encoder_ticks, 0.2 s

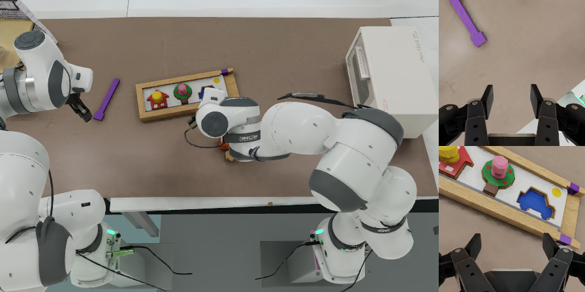R joints 110 16 -62 -134 -48 165 63, 410 33 77, 59 12 -80, 50 -83 24, 83. L joints 7 -44 -13 -151 -11 109 54, 330 410 208, 1 0 -100, -73 -69 0, 49. Camera -241 -13 1200, 42 0 -91, -1 -100 0
3295,2230,1347,528,1507,3922,2760,83,2133,1549,1898,326,1925,3293,2660,49

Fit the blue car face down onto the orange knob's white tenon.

3269,2071,1346,436,1493,3925,2552,83,2133,1549,1898,326,1925,3293,2660,49
